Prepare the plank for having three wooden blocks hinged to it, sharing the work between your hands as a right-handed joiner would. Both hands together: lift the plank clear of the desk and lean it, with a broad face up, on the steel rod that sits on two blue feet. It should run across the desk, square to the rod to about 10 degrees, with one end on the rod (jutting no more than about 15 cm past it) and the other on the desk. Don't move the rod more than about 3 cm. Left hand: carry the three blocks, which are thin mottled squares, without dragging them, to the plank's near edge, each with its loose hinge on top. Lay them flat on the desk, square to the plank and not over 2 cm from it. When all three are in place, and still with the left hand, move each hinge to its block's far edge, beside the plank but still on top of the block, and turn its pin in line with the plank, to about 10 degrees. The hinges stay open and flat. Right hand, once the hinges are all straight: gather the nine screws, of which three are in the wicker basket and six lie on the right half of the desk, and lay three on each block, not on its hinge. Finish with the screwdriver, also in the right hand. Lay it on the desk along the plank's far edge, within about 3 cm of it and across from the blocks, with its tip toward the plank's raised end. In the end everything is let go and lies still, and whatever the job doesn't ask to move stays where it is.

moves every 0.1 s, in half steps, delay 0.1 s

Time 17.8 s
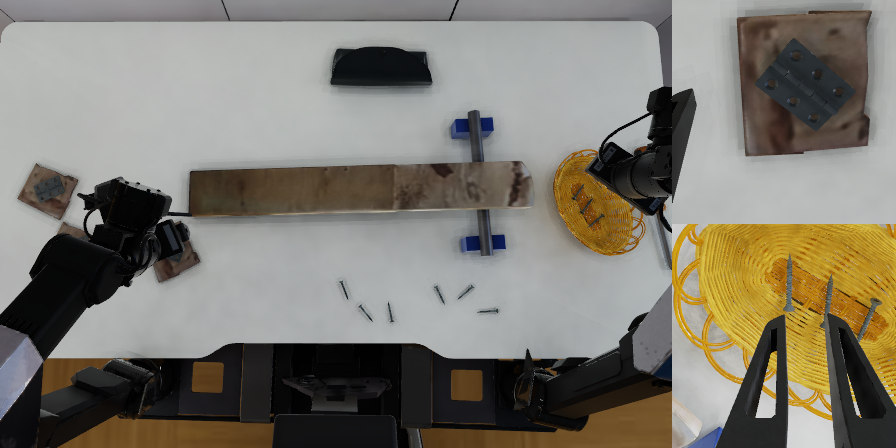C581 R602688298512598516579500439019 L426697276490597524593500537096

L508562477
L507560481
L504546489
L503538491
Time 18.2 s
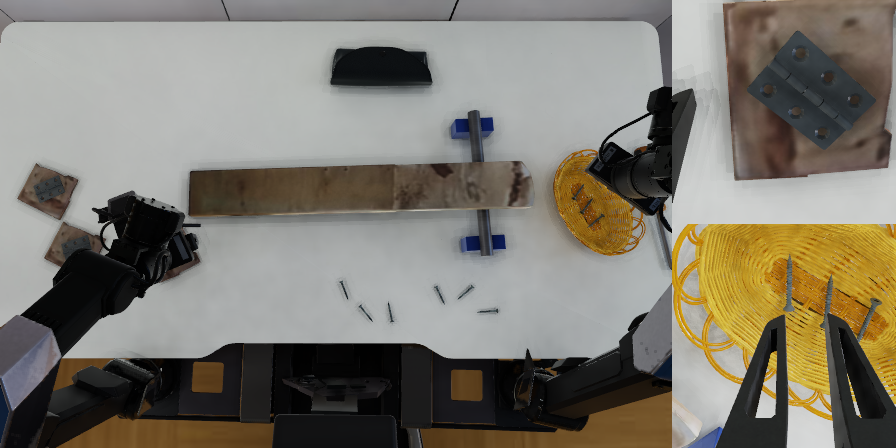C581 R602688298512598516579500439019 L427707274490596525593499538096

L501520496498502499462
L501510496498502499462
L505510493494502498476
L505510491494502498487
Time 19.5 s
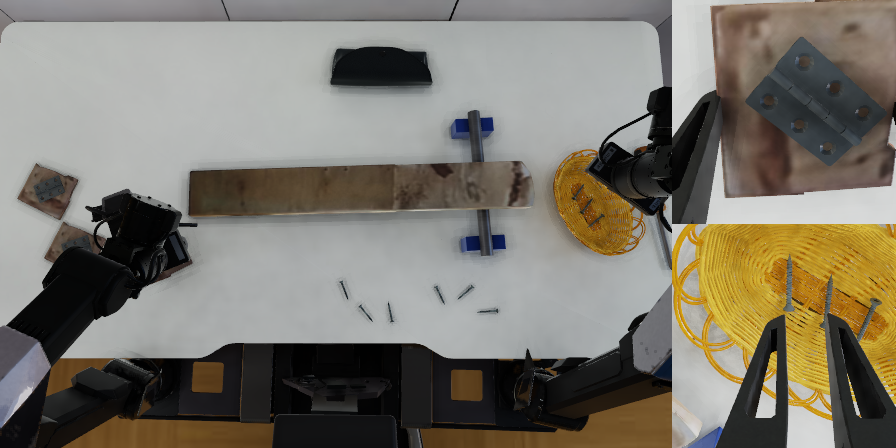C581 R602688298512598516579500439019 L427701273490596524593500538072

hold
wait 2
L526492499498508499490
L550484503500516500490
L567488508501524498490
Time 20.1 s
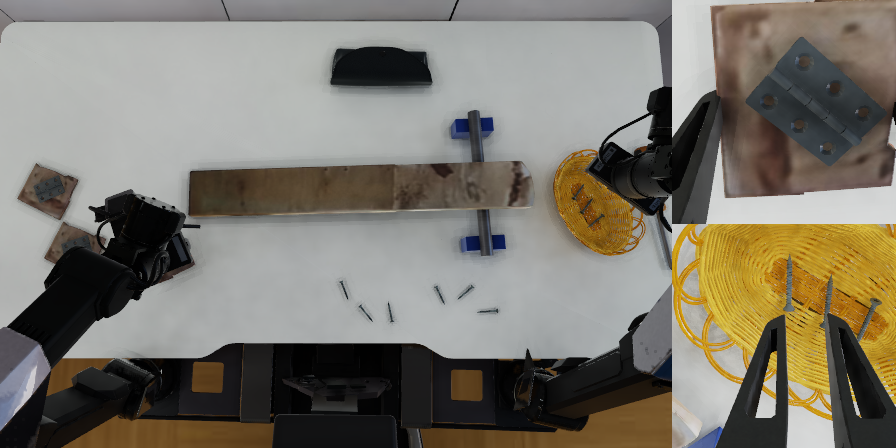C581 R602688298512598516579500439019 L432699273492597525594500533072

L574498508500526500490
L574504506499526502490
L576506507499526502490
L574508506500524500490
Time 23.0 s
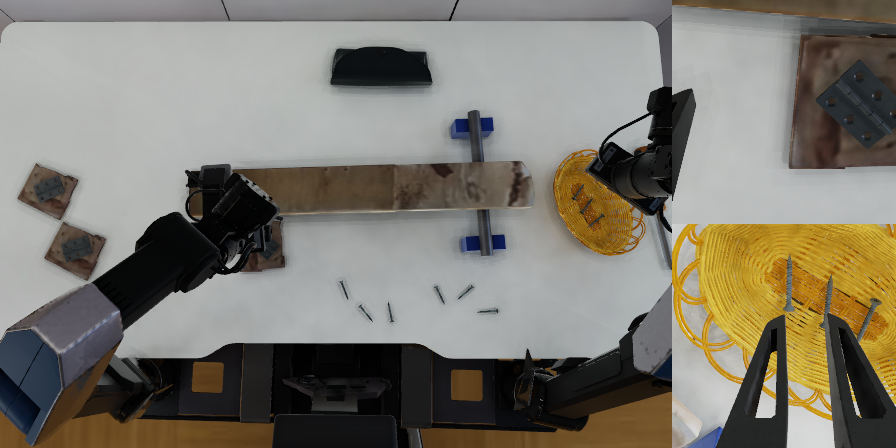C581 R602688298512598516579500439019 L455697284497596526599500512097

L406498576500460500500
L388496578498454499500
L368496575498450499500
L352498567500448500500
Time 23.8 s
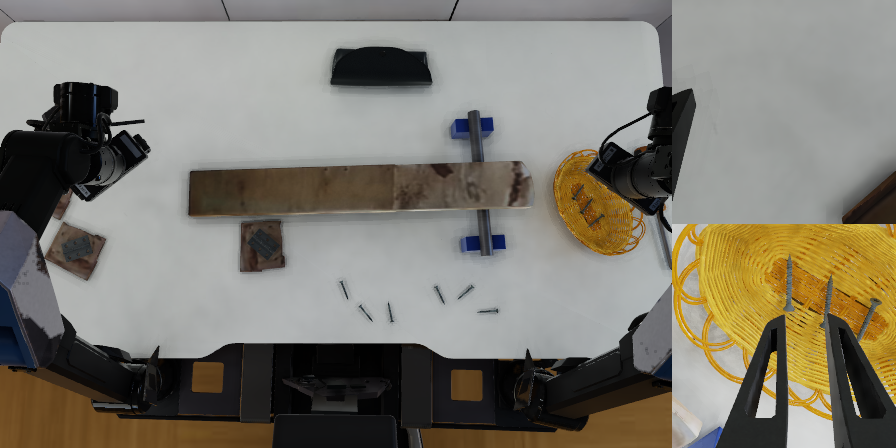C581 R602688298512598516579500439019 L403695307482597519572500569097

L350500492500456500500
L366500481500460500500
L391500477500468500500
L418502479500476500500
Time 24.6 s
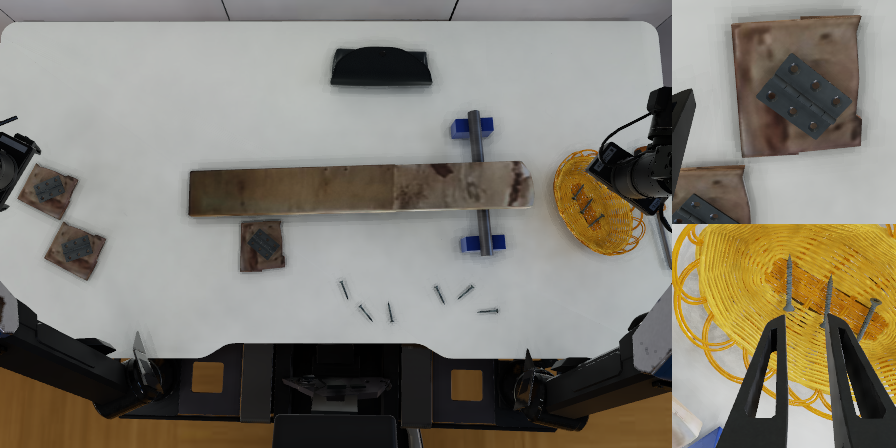C581 R602688298512598516579500439019 L370695302476596512545500589097

hold
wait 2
L511526493
L520550486500498500500
L524562481
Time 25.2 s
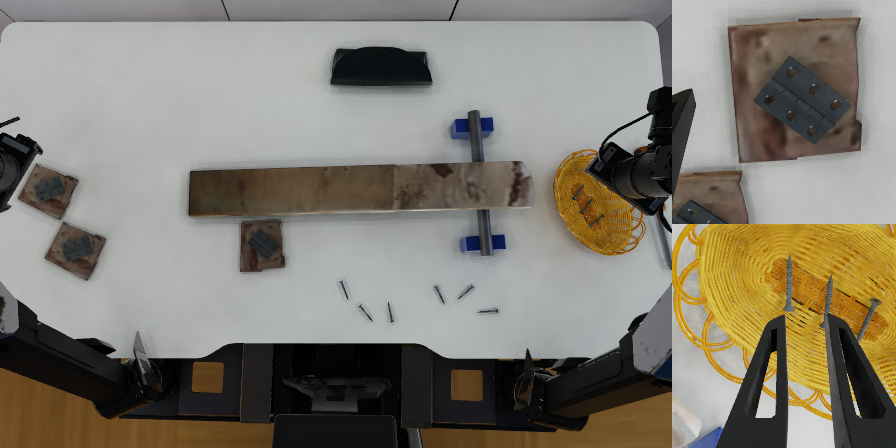C581 R602688298512598516579500439019 L372700301477597512545500589097

L520560486
L510544491
L504532495
L501516498500498500462
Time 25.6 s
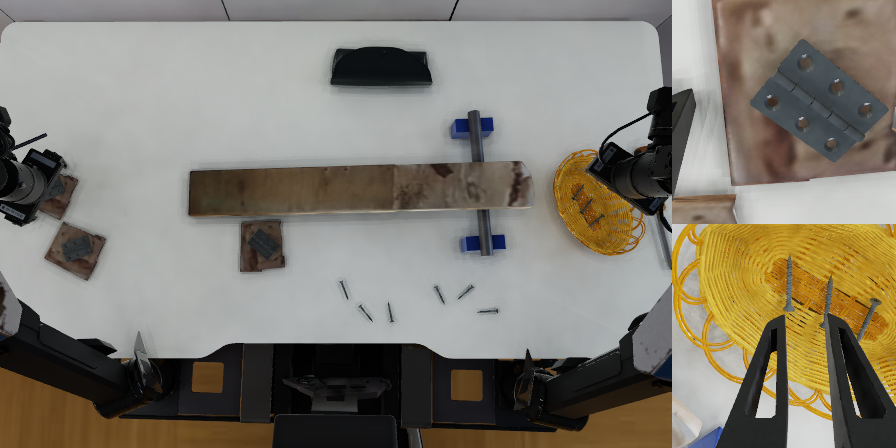C581 R602688298512598516579500439019 L374709299477597512545500589097

L501506498500498500462
L503506499498498499476
L503506499498500499486
L503506499498500499487
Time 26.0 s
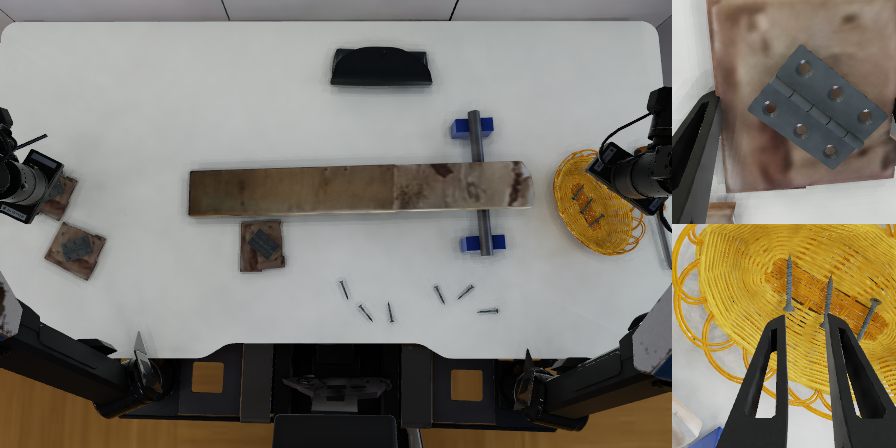C581 R602688298512598516579500439019 L374709299476596512545500589073

L503506499498500499487
L503488499
L503470499
L502450501
L498438506
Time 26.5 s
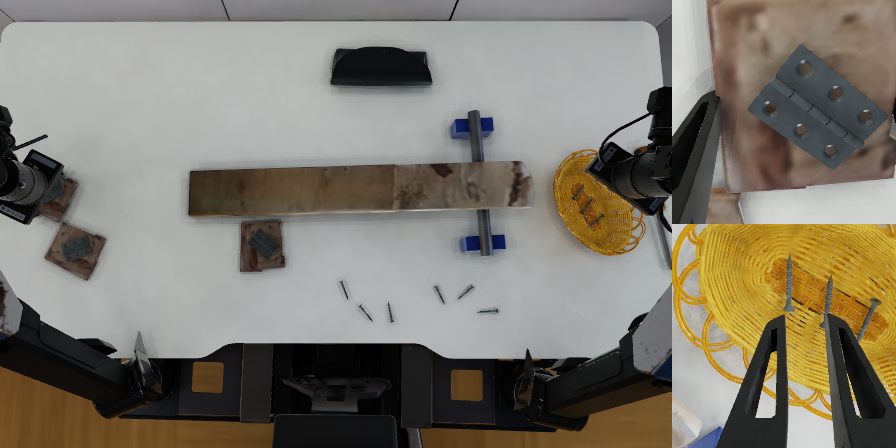C581 R602688298512598516579500439019 L375706298478597508545503589073

L498454506506500502490
L498474506506500502490
L499488502
L497492501
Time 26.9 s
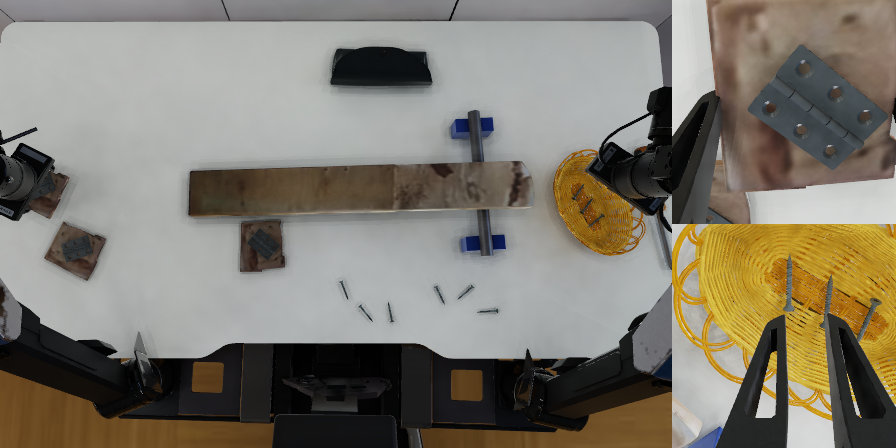C581 R602688298512598516579500439019 L374701299477597510545501589073

L497492501
L497490501
L497494501
L497494501
hold
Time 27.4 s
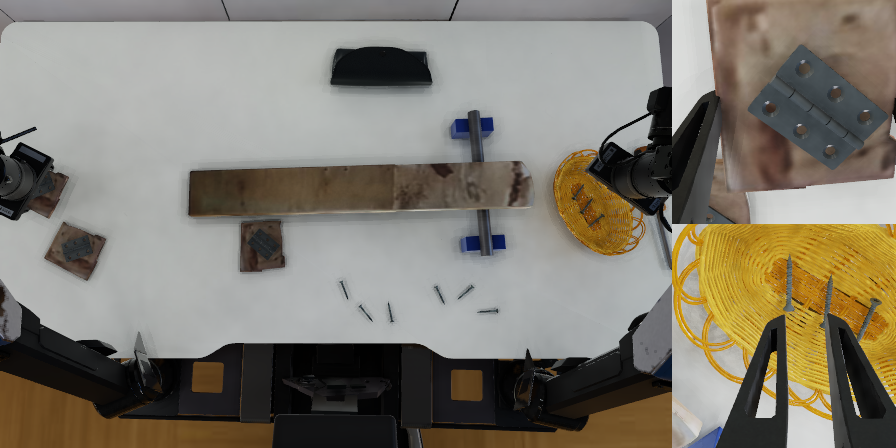C581 R602688298512598516579500439019 L374701299477597511545501589073

hold
hold
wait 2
L524490494500508500490
L547482487500516500490
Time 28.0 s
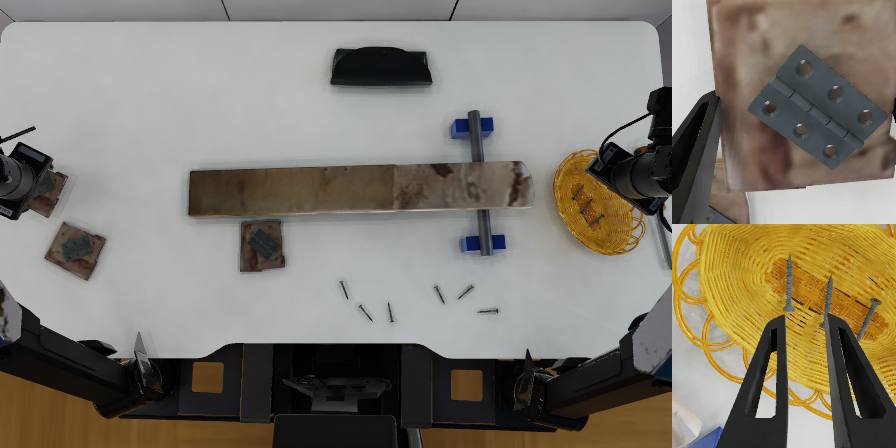C581 R602688298512598516579500439019 L375700299477597511545501589073

L566484482500522500490
L573494482500524500490
L576500479500526500490
L575502481500526500490
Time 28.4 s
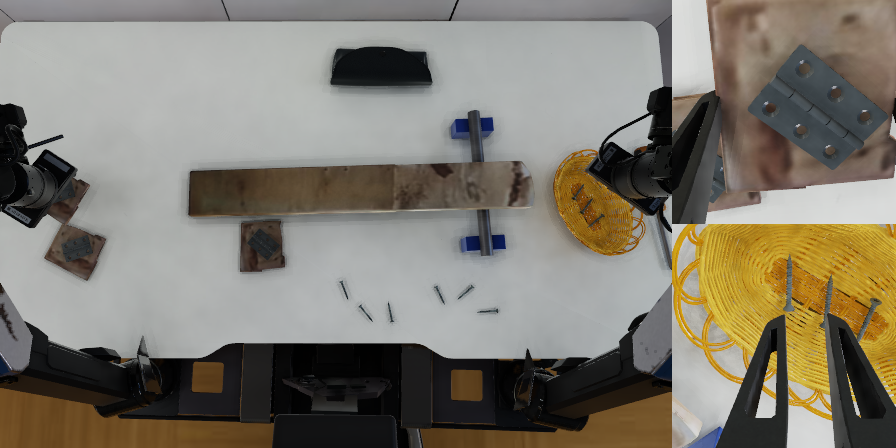C581 R602688298512598516579500439019 L386698296478597514557501582073

L573502480500526500490
L573502480500526500490
L573500480500526500490
L575500481500526500490
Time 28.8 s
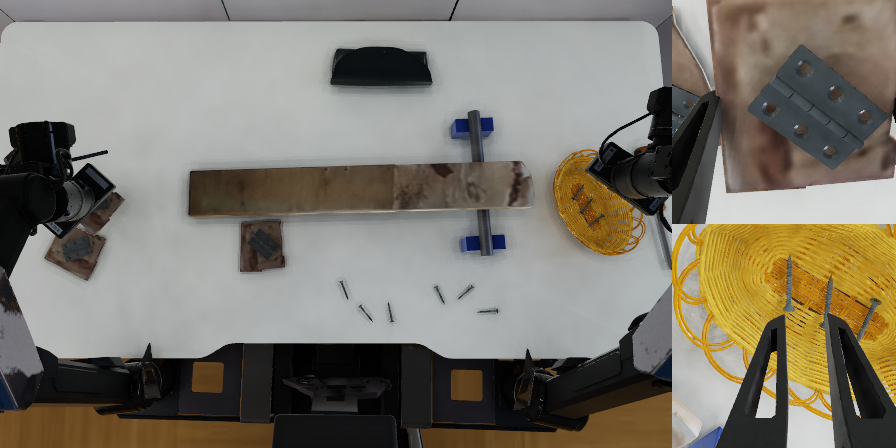C581 R602688298512598516579500439019 L402698292482597518572501570073

L575500483500526500490
L575502483500526500490
L573502482500526500490
L573502480500526500490
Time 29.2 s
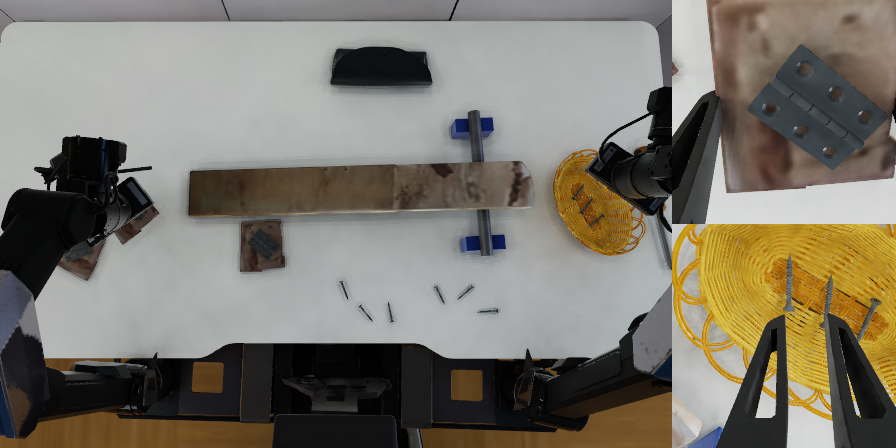C581 R602688298512598516579500439019 L417698288486597521583500556073

L573500482500526500490
L573500482500526500490
L573500482501526503490
L573502482501526503490
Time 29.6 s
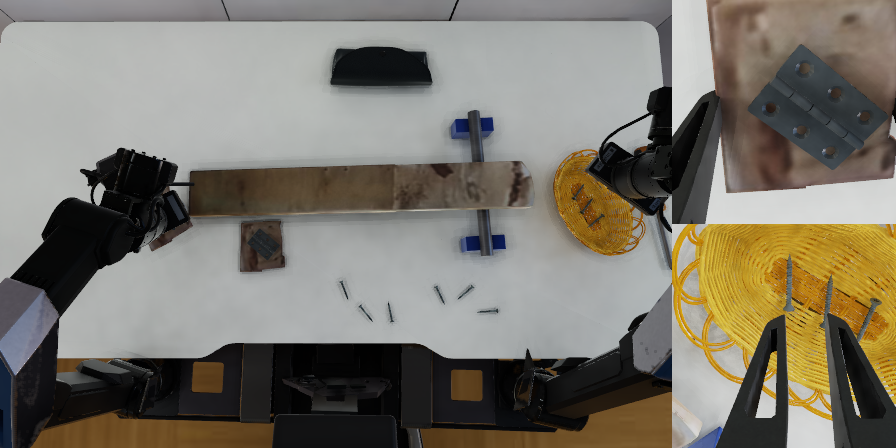C581 R602688298512598516579500439019 L431697285490597524591500541072

L573502480499526502490
L573502482497526501490
L574502484500526500490
L574504484500526500490
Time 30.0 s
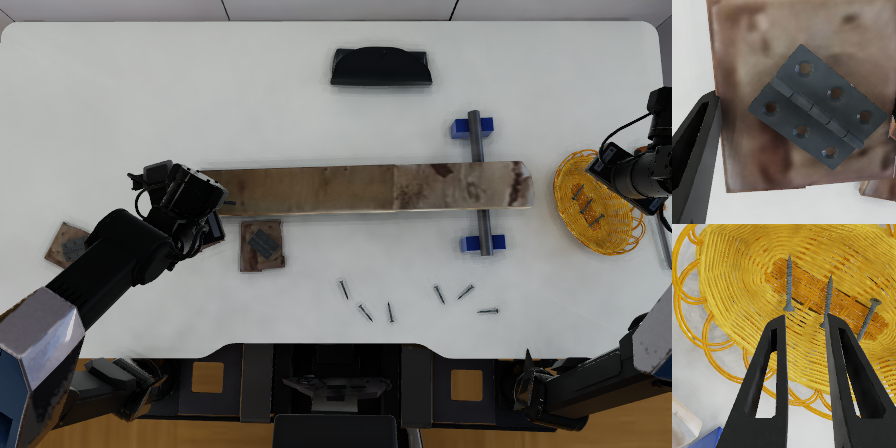C581 R602688298512598516579500439019 L443697282493597525596500527072

L575504483499526502490
L576504485499524502490
L575504487499526502490
L575504487499526502490
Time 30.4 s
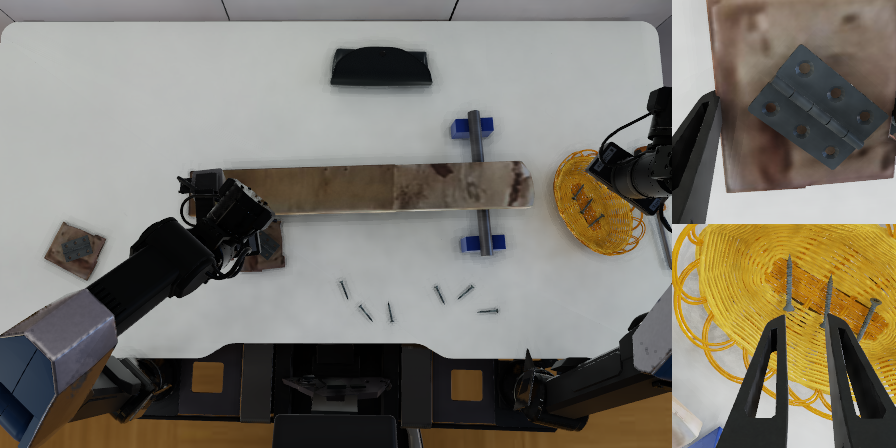C581 R602688298512598516579500439019 L460697279498596526600499508072

L575506487500518500490
L575510487500510500490
L574516489
L574520491
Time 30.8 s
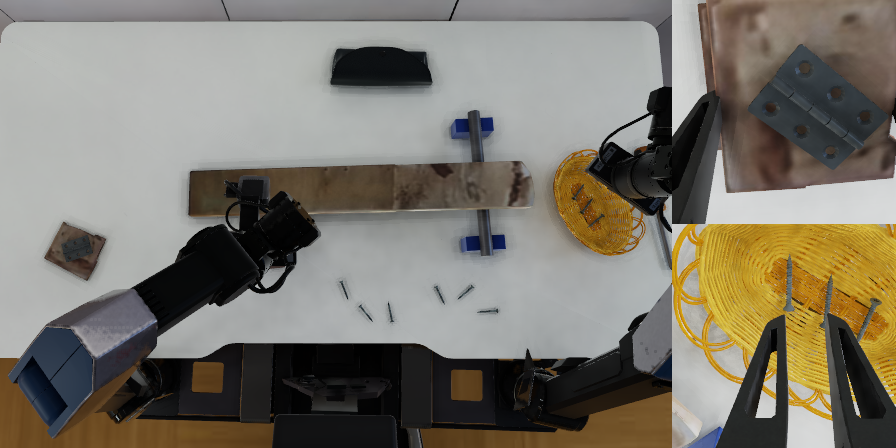C581 R602688298512598516579500439019 L472698277501596526600499500072

L573524493
L572526494
L556536497
L540546500
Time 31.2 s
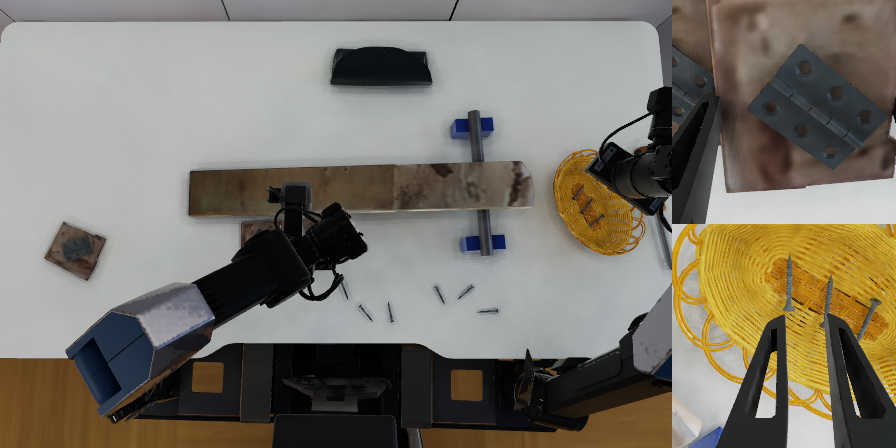C581 R602688298512598516579500439019 L487702275501597526600499499072

L523544502
L513536500
L504520499499500502514
L500510500499500502514
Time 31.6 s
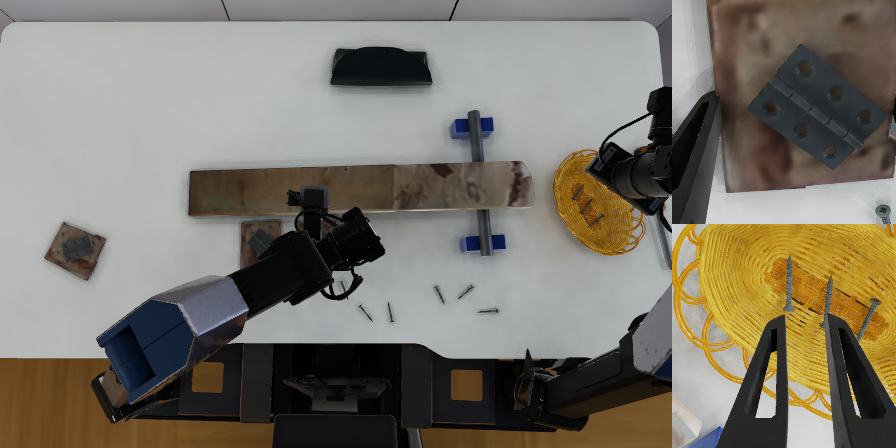C581 R602688298512598516579500439019 L490709276501597526600500499075

L500502500499500502510
L500500500
L489476500
L479454499
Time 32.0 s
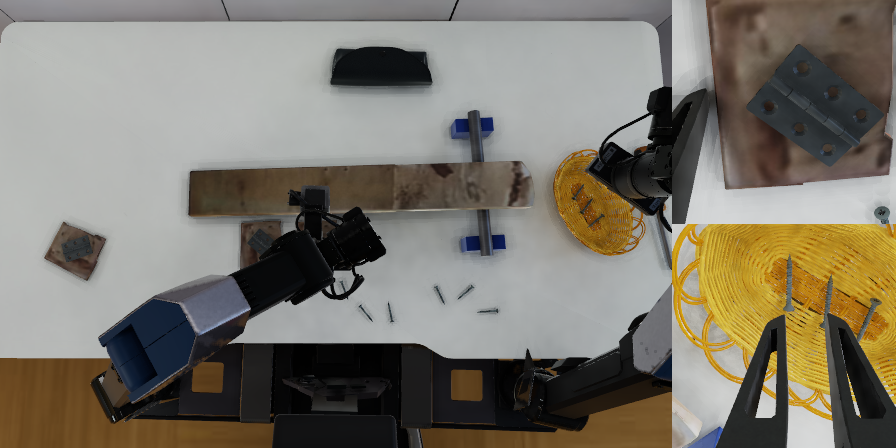C581 R602688298512598516579500439019 L490708275500597525600500499085

L472440500503500499512
L466436505503500499512
L475462504500498500506
L490486503
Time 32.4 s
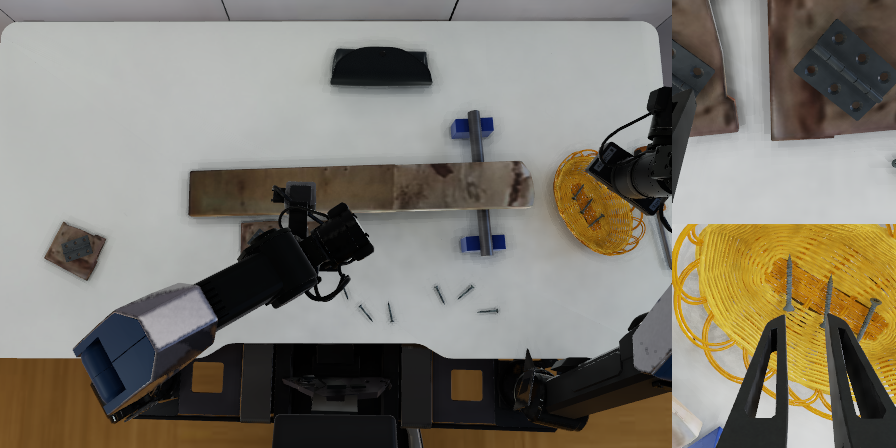C581 R602688298512598516579500439019 L485698275500597526600500499096

hold
L497504501
L500504500
L499504502
L500504500
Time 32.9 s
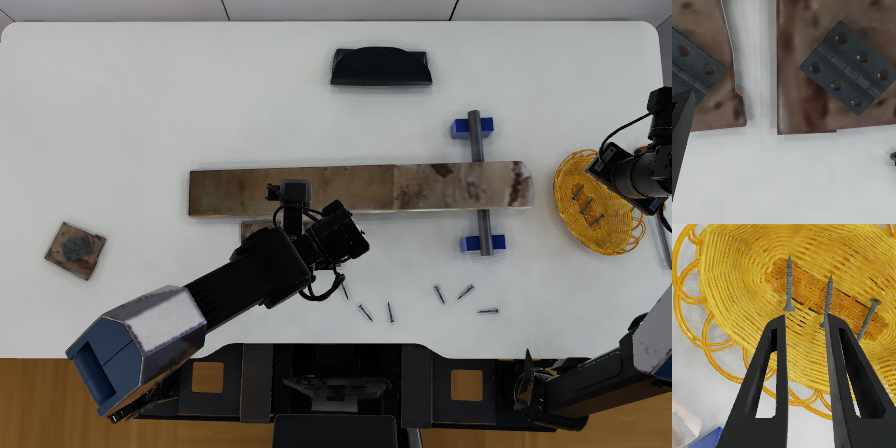C581 R602688298512598516579500439019 L485696275500597526600500500096

L500502500
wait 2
L493500506
L476500519502494501500
L450496537503484499500
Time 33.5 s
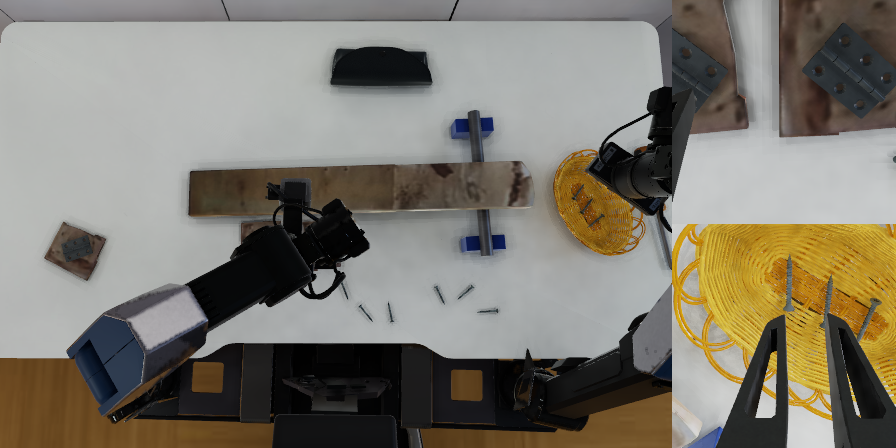C581 R602688298512598516579500439019 L483697277499597526600501501096

L421494552503474499500
L396488562505468498500
L372488564506462500500
L353488557506456500500
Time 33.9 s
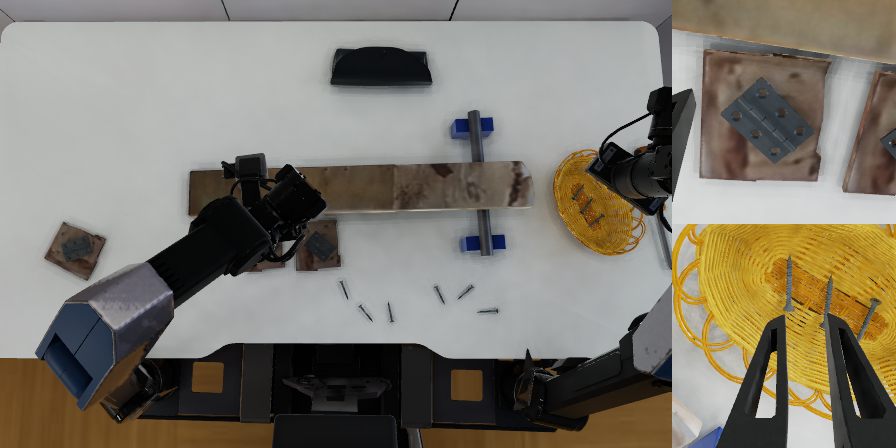C581 R602688298512598516579500439019 L464696288494596527598500521096

L339490545506454500500
L328492529506452502500
L323494508506448502500
L325494489506448502500
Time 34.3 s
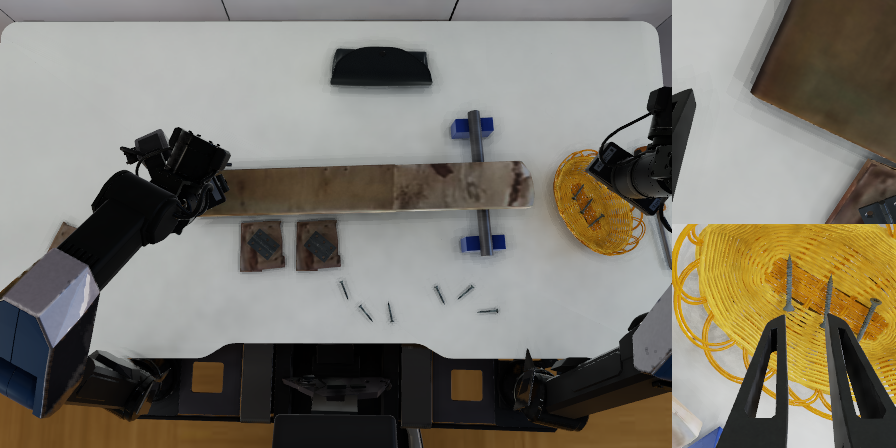C581 R602688298512598516579500439019 L432695294484595527586500551096

L334496469505450504500
L348498455505450504500
L366502442505454504500
L384502438504458506500
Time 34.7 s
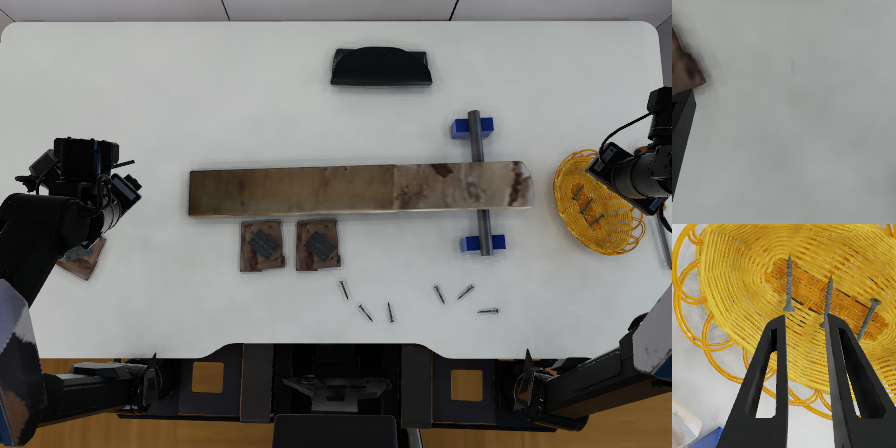C581 R602688298512598516579500439019 L402695287474594522565500576096

L406502438502462505500
L429502444501470503500
L450500456501478503500
L472500473502486501500
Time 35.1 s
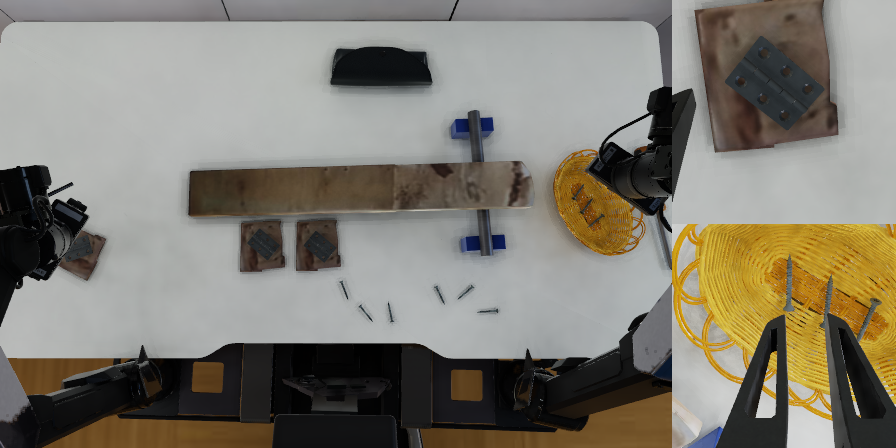C581 R602688298512598516579500439019 L387696276468593516547501588096

L487500489
L497498497
L498498499
hold
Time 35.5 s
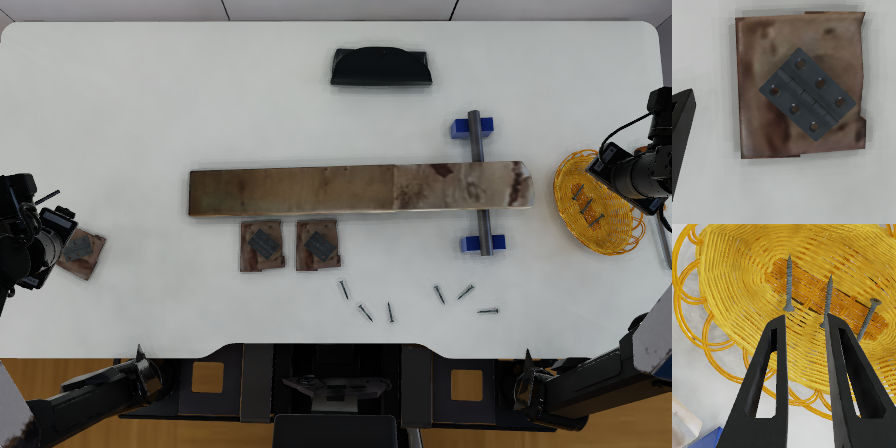C581 R602688298512598516579500439019 L386696275467593516545501589096

hold
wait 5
L507526498
L513552494
L515564488
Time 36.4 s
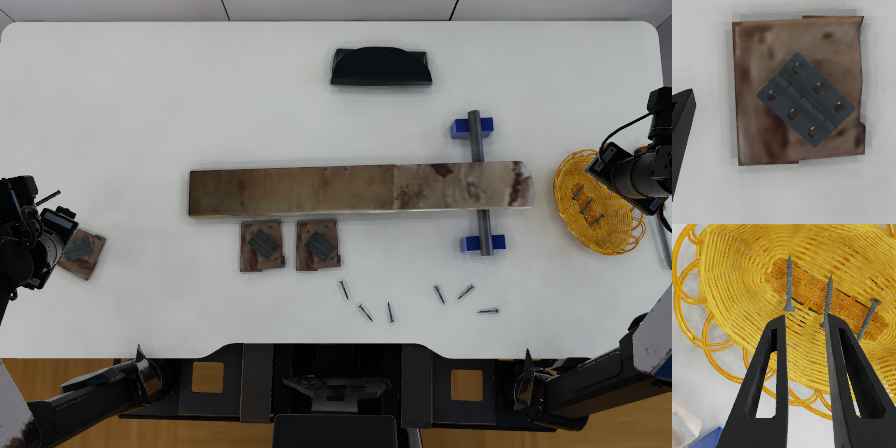C581 R602688298512598516579500439019 L386700275467593518545499589096

L512560491
L507548494497502501500
L504536495
L503518499497500501462
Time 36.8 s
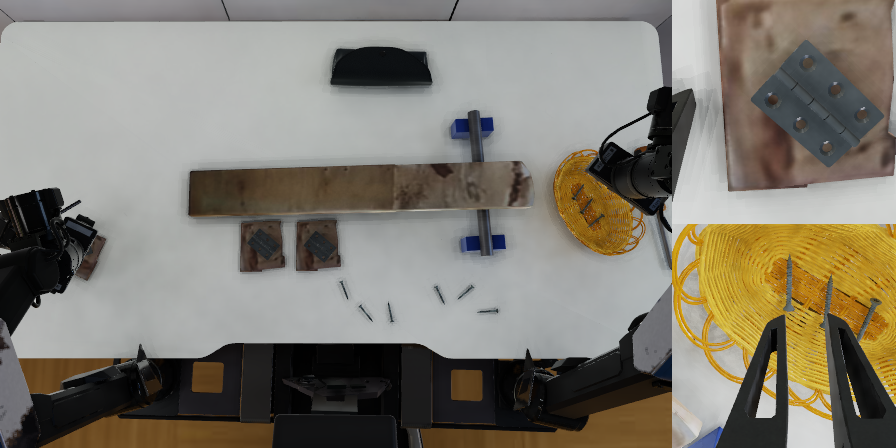C581 R602688298512598516579500439019 L388709274467593518546499589096

L502508501498500499462
L504508499499500497476
L505508498499500497487
L505506498499500497487
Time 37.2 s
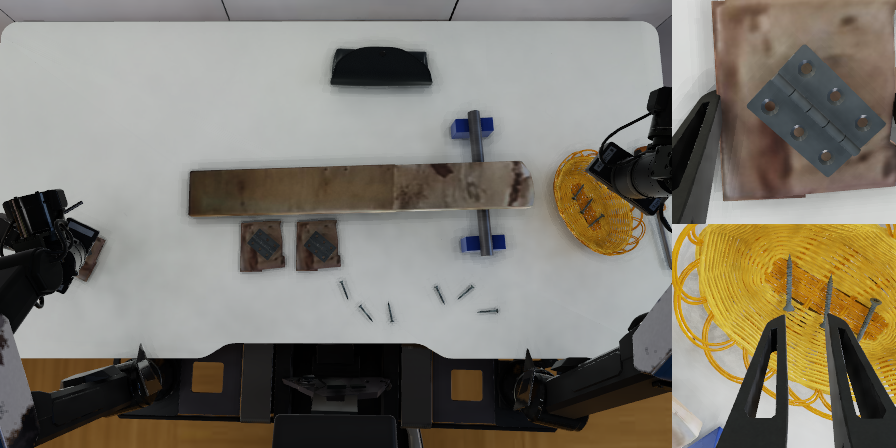C581 R602688298512598516579500439019 L387709274465592518545500589072

L505508498497500497487
L505490498
L504470499
L501452503
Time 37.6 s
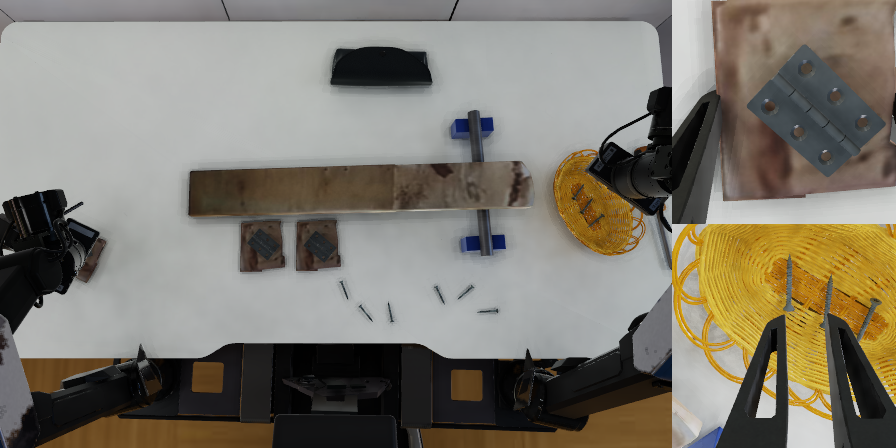C581 R602688298512598516579500439019 L388707273467593515546502589072

L500442506
L501462504
L501486504
hold
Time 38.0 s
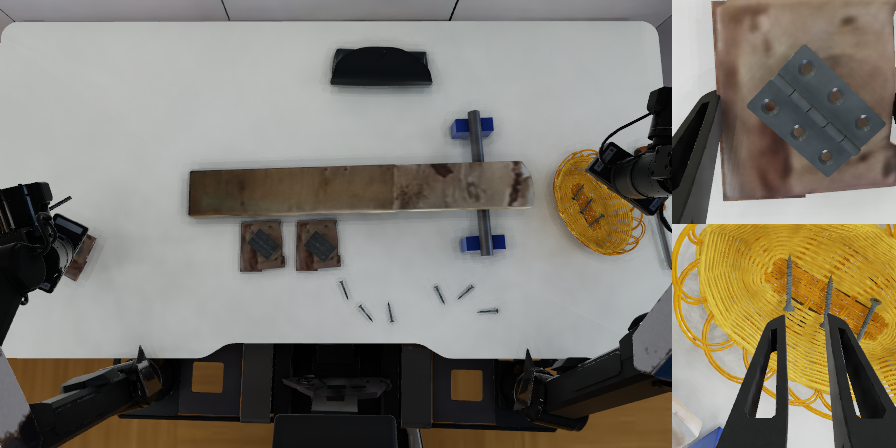C581 R602688298512598516579500439019 L388700274467593517546500589072

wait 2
L525490501500508500490
L551482501500516500490
L567484503502522501490
L571490505501524503490
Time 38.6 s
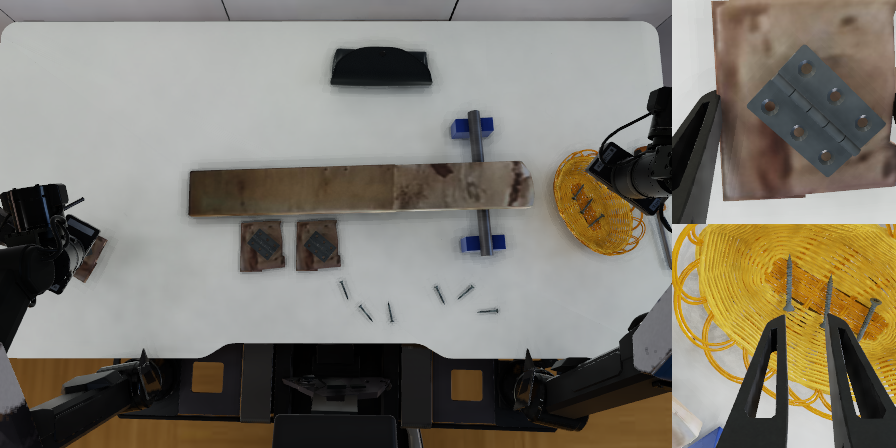C581 R602688298512598516579500439019 L396698274469593519552500585072

L574498501499524502490
L576500502500524500490
L574500501500526500490
L575500500499526502490
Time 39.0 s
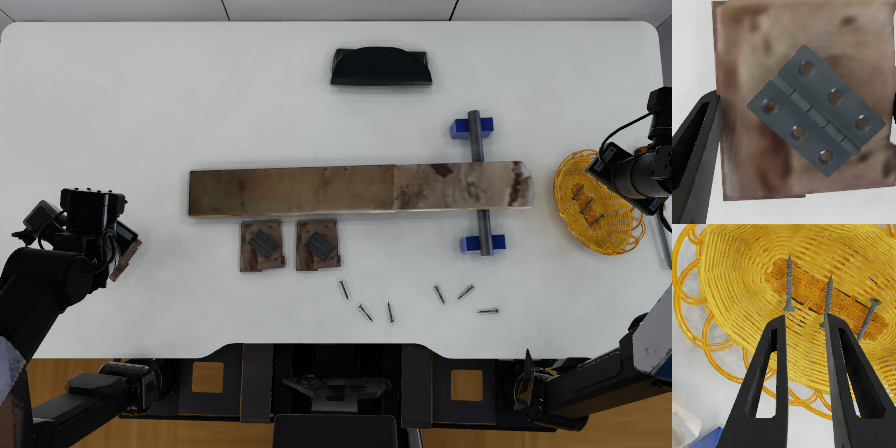C581 R602688298512598516579500439019 L410698274472593524565500576072

L575500500499526502490
L576500502499526502490
L575502504501524503490
L578502503501526503490
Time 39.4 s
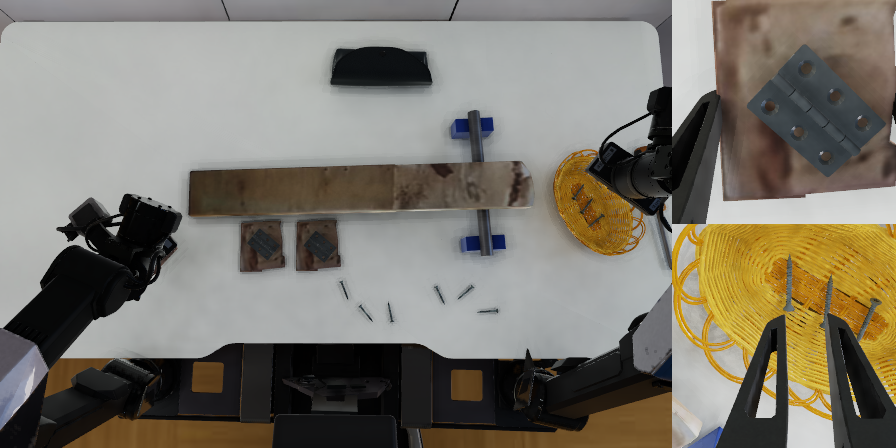C581 R602688298512598516579500439019 L425698274476593529576500565072

L576502502500526500490
L576500502500524500490
L576500502499524502490
L578502503499524502490
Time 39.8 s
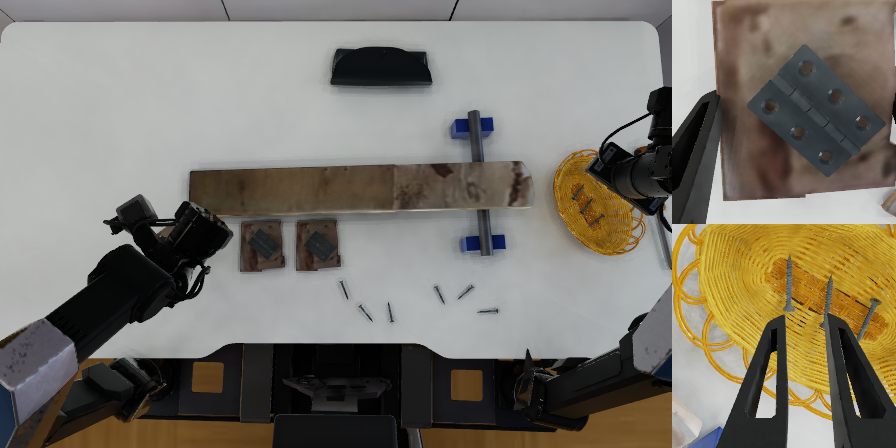C581 R602688298512598516579500439019 L437698274480593532584499554072

L576502502500524500490
L576502502500524500490
L577502500500524500490
L578502501499524502490
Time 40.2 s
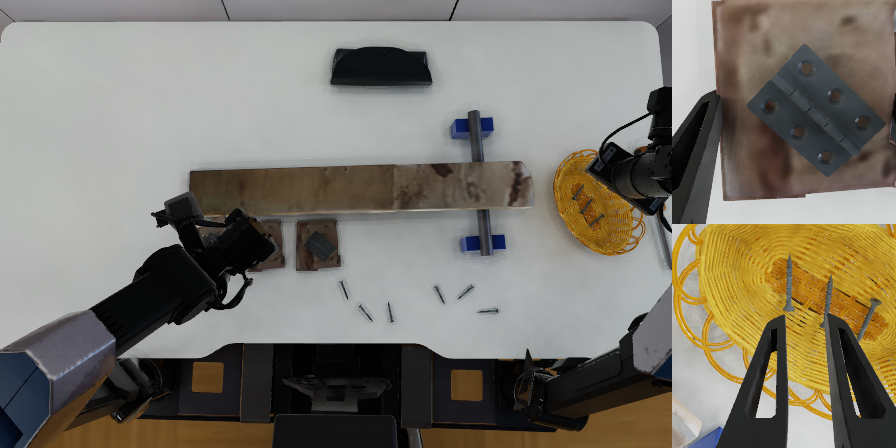C581 R602688298512598516579500439019 L452698275486593534592499540072

L577502500499524502490
L578502501502524501490
L577502500500524500490
L577502500500524500490
